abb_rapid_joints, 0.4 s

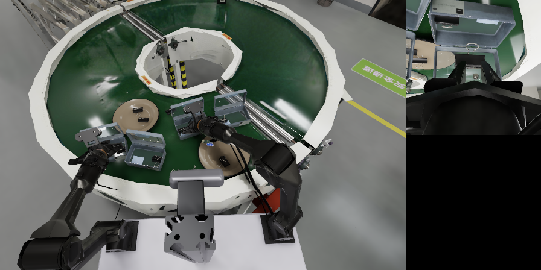R joints 42 111 -81 -28 28 40, 426 -5 99, 62 24 -75, -36 93 0, 20. L joints -1 65 -37 41 31 -52, 304 377 139, 64 34 -69, -41 91 6, 21. Camera -128 -18 877, 54 -2 -84, -6 -100 -2
T_ROB_R: MoveAbsJ [42.1,111.4,-81.0,-28.1,28.1,39.9], vmax, fine, tool0;
T_ROB_R: g_MoveTo 20.4;
T_ROB_L: MoveAbsJ [-1.2,64.7,-37.1,41.2,30.9,-52.4], vmax, fine, tool0;
T_ROB_L: g_MoveTo 20.9;

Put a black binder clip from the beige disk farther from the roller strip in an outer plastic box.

T_ROB_R: MoveAbsJ [40.8,110.9,-78.4,-31.7,19.8,42.2], vmax, fine, tool0;
T_ROB_R: g_MoveTo 0.0;
T_ROB_L: MoveAbsJ [2.7,70.4,-33.8,52.5,22.1,-62.8], vmax, fine, tool0;
T_ROB_L: g_MoveTo 0.0;
